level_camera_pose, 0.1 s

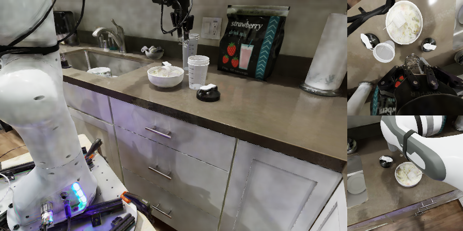R 42 146 944, 11 98 14, -55 -6 84, 46. Camera 352, 0 51 86, 100 0 0
R511537486511598514445494584046

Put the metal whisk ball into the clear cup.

R514535478505599509442496581005
